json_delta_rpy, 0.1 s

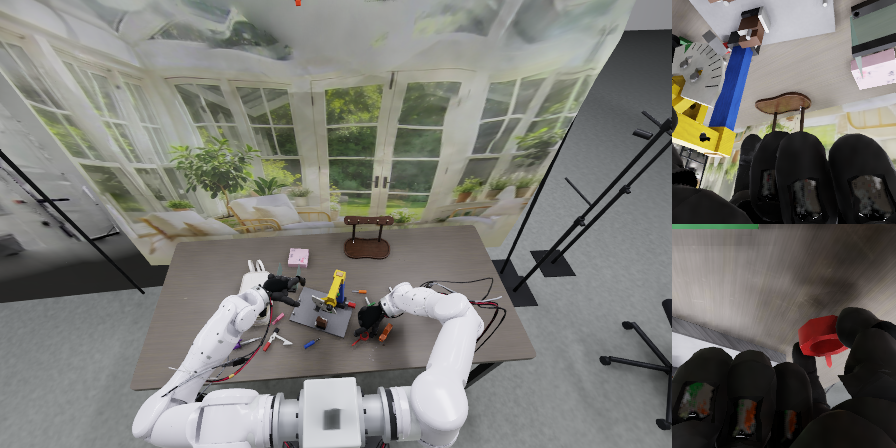R 347 -136 28, -46 8 -88, -19 -98 1, 33, tips -21 -128 208, -8 -165 200, -10 -118 108, 4 -116 106, 15 -113 97. L 416 120 263, -16 -61 -78, 97 -24 -1, 62, tips -38 122 201, -20 188 195, -8 128 111, 4 125 96, 20 119 86. Camera -103 -8 1268, 65 -3 -76, -5 -100 -1

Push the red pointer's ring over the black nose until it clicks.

{"right": {"position": {"x": 0.3, "y": 6.3, "z": 9.3}, "rotation": {"roll": -0.4, "pitch": -3.4, "yaw": -0.7}, "grip": 0.00}, "left": {"position": {"x": -4.4, "y": -0.9, "z": -2.1}, "rotation": {"roll": -3.5, "pitch": 1.6, "yaw": 0.8}, "grip": 0.81, "thumb": {"thumb_x": -1.2, "thumb_y": -0.9, "thumb_z": -0.2}, "index": {"index_x": -1.1, "index_y": 1.4, "index_z": 0.0}}}
